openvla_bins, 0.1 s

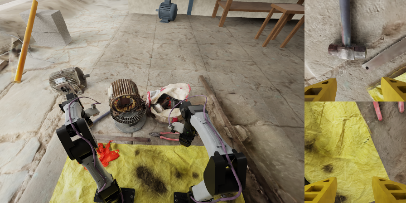R 189 211 718, 6 70 71, 49 -65 59, 41. L -428 134 842, -15 49 86, 70 66 -25, 49. Camera 828, 2 -66 -75

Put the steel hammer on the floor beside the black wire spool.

128 128 128 128 128 128 110 128 128 128 128 128 128 134
